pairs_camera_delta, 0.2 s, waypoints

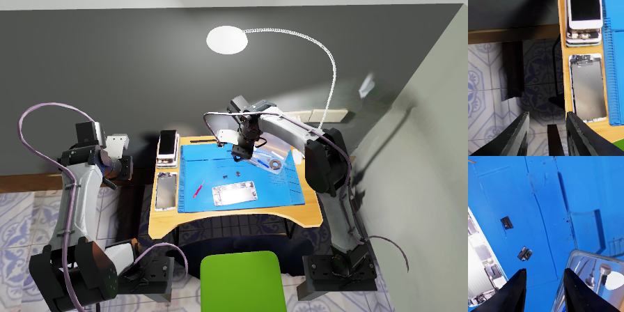R 14 -2 974, -26 51 82, 18 -81 56, 30. L -332 42 823, -1 12 99, 100 0 1, 30. Camera 891, 3 -56 -83

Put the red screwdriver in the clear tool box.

R: position x=-21 y=+10 z=-13 rotation rx=+2.7 ry=-6.3 rz=-11.4 grip=+1 | L: position x=+0 y=+0 z=+0 grip=+1
